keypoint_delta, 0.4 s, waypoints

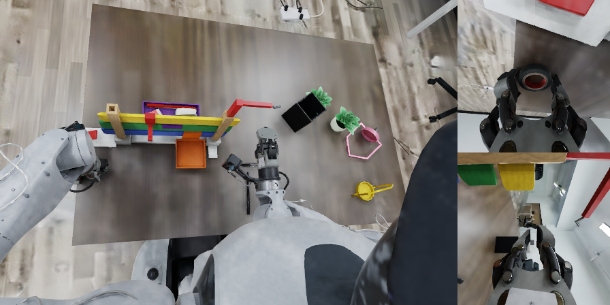R 284 670 252, -7 0 100, 0 -100 0, 12. L -192 864 144, 0 100 0, 95 0 33, 65. Camera 875, 25 94 25, 97 -26 0

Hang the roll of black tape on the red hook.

R500500500500496500500505500 L501464499460499487538499514
